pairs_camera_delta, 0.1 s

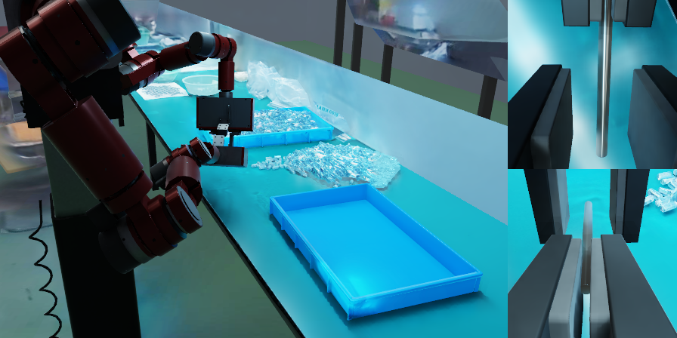R -83 -26 1321, 10 5 99, 99 5 -10, 3. L -78 -44 1362, -2 100 9, -100 -3 9, 20. Camera 584, 0 -92 -39

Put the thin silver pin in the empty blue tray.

R: position x=+0 y=-1 z=-6 rotation rx=-0.1 ry=+0.0 rz=+0.0 grip=-3 | L: position x=+0 y=-5 z=+2 grip=-1
